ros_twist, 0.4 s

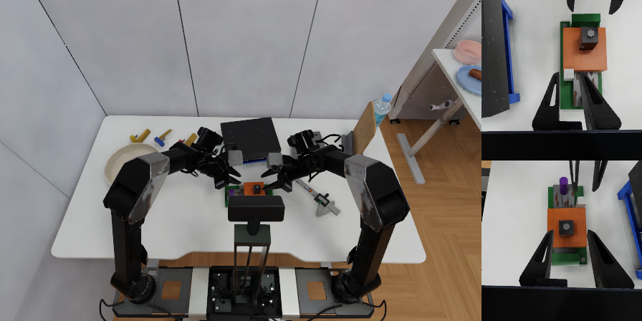R 286 -66 102, -1 76 -64, 100 2 1, 44. L 306 24 86, 5 -70 -71, -100 -6 -1, 26. Camera -133 22 853, 56 -1 -83, 0 -100 1

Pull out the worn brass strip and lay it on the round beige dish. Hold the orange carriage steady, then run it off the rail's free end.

right_twist: {linear: {x: -0.005, y: 0.015, z: -0.008}, angular: {x: 0.01, y: -0.01, z: 0.04}}
right_gripper: {position: 0.044}
left_twist: {linear: {x: 0.000, y: 0.000, z: 0.000}, angular: {x: 0.00, y: 0.00, z: 0.00}}
left_gripper: {position: 0.026}
